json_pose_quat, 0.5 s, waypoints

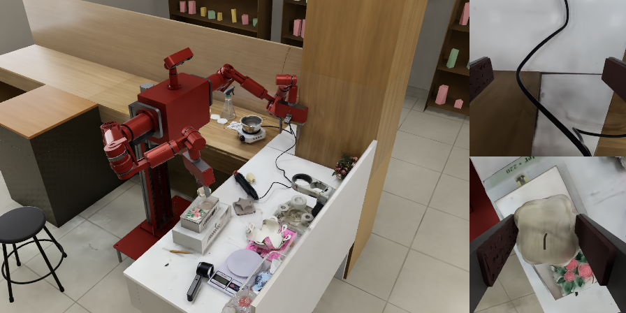R 357 -257 211, 6 17 -98, 94 -35 0, 47. L 401 409 166, 0 -2 -100, -100 -3 0, 94. Camera 1216 -1296 1299, -46 68 -56, 83 56 0
{"right": {"position": [0.357, -0.257, 0.211], "rotation": [0.051, -0.817, -0.569, -0.072], "gripper": 0.047}, "left": {"position": [0.401, 0.409, 0.166], "rotation": [0.005, 0.717, -0.697, 0.007], "gripper": 0.094}}

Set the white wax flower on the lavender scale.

{"right": {"position": [0.489, -0.250, 0.164], "rotation": [0.081, -0.946, -0.311, -0.052], "gripper": 0.034}}
